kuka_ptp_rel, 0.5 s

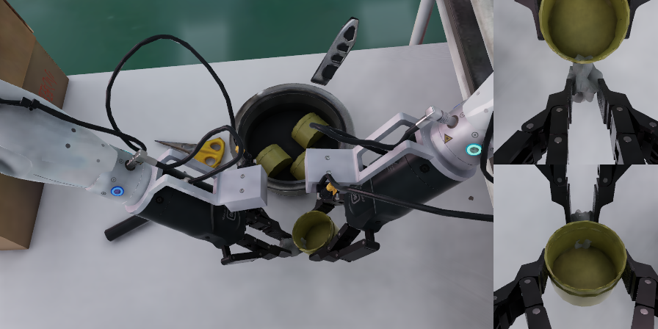R joints 105 -67 -118 55 -39 -51 4, 337 5 95, -15 57 -81, 99 6 -14, 61. L joints -75 53 65 -51 74 67 -3, 329 54 73, -6 -65 -76, -99 -6 14, 22. Camera 149 -2 701, 44 17 -88, 8 -99 -15

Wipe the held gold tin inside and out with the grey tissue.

R: PTP_REL {A1 -0.01, A2 -0.09, A3 0.00, A4 0.05, A5 -0.08, A6 0.09, A7 0.16}
R: GRIP(50.3)
L: PTP_REL {A1 -2.05, A2 -3.00, A3 -0.28, A4 -3.40, A5 -0.55, A6 2.27, A7 -2.39}
L: GRIP(11.4)
